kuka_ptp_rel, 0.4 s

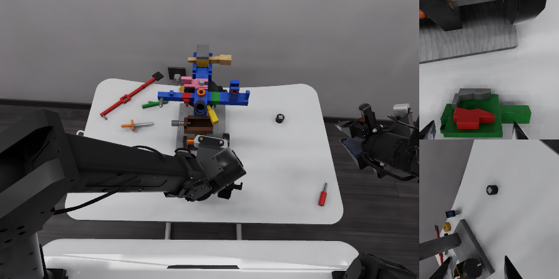R joints -16 62 34 -20 -28 50, 304 -309 189, 69 29 -67, -52 -44 -73, 38. L joints -60 113 61 -19 -21 -46, 245 -10 48, 42 -9 -90, -19 -98 1, 61. Camera 0 -1 700, 48 -2 -88, 1 -100 3

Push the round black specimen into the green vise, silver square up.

R: GRIP(38.5)
L: PTP_REL {A1 0.03, A2 0.01, A3 0.03, A4 0.00, A5 0.02, A6 0.06}
L: GRIP(53.8)
